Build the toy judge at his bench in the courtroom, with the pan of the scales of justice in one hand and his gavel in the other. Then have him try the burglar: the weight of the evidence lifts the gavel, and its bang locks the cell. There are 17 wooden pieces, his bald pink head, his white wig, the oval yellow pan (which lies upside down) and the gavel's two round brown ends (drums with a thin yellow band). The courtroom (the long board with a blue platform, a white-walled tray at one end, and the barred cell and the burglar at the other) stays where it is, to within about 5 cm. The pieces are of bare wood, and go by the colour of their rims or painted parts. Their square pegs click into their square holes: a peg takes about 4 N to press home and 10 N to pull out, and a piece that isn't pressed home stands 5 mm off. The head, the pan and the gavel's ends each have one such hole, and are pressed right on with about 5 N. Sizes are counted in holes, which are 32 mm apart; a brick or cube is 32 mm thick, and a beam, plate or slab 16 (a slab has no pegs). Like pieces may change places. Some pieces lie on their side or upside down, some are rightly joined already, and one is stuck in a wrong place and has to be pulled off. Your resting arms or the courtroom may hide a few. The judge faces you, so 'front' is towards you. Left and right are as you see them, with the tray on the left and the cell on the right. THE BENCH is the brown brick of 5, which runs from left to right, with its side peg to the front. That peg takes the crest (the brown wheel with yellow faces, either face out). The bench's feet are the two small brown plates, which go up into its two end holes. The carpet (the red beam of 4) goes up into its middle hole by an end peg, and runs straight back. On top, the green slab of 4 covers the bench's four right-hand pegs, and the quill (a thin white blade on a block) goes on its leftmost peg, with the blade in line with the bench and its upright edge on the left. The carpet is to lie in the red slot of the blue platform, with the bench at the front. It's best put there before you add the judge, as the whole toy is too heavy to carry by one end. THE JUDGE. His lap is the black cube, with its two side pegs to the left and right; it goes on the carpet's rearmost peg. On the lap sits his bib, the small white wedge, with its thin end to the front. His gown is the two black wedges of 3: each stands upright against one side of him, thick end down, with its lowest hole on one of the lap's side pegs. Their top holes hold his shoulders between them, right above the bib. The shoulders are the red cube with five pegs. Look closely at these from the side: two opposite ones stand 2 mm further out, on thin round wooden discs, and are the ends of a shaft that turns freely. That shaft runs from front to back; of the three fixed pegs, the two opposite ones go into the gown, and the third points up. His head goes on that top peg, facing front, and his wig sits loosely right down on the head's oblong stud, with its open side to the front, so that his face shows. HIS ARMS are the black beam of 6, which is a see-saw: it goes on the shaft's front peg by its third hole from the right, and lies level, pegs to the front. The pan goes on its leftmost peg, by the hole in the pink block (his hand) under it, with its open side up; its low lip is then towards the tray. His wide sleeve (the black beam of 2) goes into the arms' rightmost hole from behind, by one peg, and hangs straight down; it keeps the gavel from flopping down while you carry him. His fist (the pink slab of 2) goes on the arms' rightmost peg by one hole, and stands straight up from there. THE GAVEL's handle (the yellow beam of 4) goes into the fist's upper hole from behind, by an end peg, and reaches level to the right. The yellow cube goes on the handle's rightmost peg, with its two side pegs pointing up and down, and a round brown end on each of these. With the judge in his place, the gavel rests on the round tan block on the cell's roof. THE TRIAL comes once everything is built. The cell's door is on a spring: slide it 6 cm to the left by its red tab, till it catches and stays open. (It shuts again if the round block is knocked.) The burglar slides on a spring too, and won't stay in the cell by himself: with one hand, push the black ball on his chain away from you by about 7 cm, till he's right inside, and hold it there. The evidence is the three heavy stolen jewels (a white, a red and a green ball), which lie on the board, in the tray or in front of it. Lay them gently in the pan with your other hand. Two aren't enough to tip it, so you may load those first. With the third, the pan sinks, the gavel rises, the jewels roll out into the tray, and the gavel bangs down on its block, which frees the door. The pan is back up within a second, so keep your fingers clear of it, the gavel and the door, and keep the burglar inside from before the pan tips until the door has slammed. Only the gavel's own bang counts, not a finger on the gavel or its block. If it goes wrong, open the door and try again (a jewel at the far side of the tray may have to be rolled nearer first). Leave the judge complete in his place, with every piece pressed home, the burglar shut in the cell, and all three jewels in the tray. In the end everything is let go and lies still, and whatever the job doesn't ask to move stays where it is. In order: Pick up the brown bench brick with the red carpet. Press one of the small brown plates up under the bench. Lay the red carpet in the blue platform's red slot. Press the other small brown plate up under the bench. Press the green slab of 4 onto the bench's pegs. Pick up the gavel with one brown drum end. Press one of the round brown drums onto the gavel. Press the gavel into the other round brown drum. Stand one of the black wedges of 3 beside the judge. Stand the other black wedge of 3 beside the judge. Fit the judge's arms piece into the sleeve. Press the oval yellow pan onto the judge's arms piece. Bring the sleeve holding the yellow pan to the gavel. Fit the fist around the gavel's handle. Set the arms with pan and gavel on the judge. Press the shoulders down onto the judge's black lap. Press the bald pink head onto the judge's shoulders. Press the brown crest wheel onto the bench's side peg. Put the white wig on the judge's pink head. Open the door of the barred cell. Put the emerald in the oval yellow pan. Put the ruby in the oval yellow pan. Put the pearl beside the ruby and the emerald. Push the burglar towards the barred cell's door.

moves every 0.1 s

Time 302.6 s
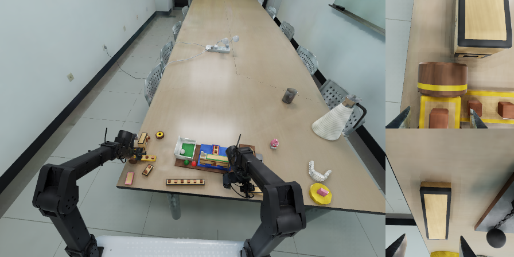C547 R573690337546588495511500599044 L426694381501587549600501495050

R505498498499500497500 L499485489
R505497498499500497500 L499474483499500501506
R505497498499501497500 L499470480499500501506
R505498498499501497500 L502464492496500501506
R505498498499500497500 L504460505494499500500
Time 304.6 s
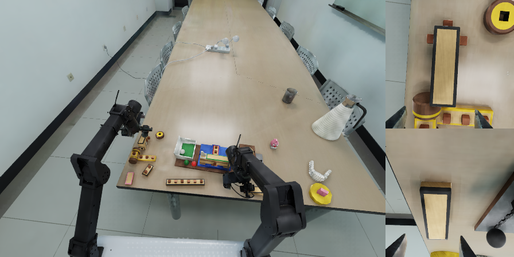C547 R573690337546588495511500599044 L433676398500596528600501497057

R505498498499500497500 L500510500
R505497498499500497500 L500505499
R505497498499501497500 L500503499
R505497498499501497500 L500503499
R505497498499500497500 L500502499
R505498498499500497500 L500502499
R505498498499500497500 L500502498
R505498498499501497500 L500503498
R505497497499501497500 L500503498
R505497497499500497500 L500502498
R505498498499500497500 L500502498
R505498498499500497500 L500502498
R505498498499501497500 L500502498
R505497497499501497500 L500502498
R505497497499500497500 L500502498
R505498498499500497500 L499502499
R505498498499500497500 L499502499
R505497498499501497500
R505497497499501497500
R505498498499500497500
R505498498499500497500
R505498498499500497500
R505498497499501497500
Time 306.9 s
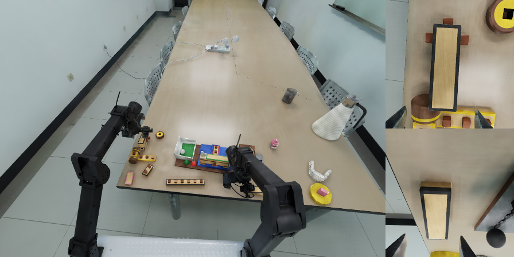C547 R573690337546588495511500599044 L433678398500596527600501497057

R505498497499501497500
R505497497499500497500
R505498498499500497500
R510505497499500496500 L500509503
R515513496499500496500 L501518506
R513509497499500496500 L501514506
R512508499499500496500 L501513506
R512509499499500497500 L501512506
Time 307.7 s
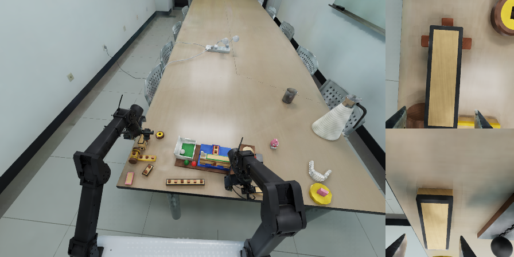C547 R576694336547588495511500599044 L433684399500596526600501497057

R513510497499500497500 L500511505
R511508498499500497500 L500510505
R509506498499500496500 L500509504
R509505498499500496500 L501508504
R509504497499500496500 L501507504
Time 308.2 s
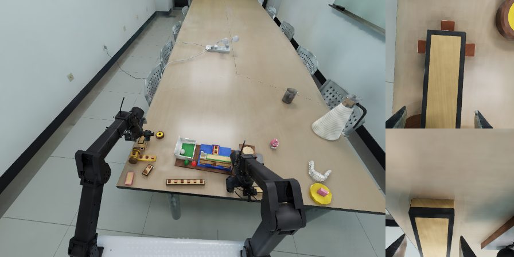C547 R578699336547588495511499599044 L433688401500596527600500497058

R510504498499500497500 L501507504
R510504498498500497500 L501508503
R508502498498500497500 L500505502
R506501497498500497500 L500503502
R506501496499500497500 L500502502
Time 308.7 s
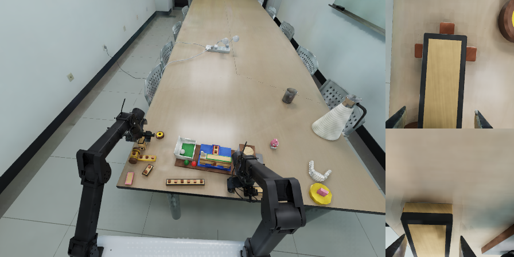C547 R579701336547588495511499599044 L433691401500596527600500498058

R506500496499500497500 L501502501
R505499497499500497500 L501501501
R505497498499500497500
R505497498499500497500
R505498497498500497500
R505497497499501497500
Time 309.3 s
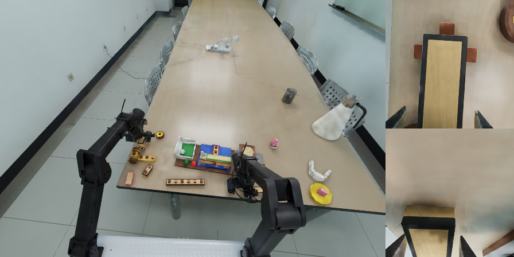C547 R580701336547588496510500599044 L433691402500596527600500498058

R505497497499501497500
R505498497499501497500
R505497498499500497500
R505497497498500497500
R505497497499501497500
R505497497499501497500
R505498498499501497500
R505498497499500497500
R505497497498500497500
R505497497499501497500
R505497497499501497500
R505498498499501497500
R505498497498500497500
R505497497498500497500
R505497497498501497500
R505498497499501497500
R505498497499501497500
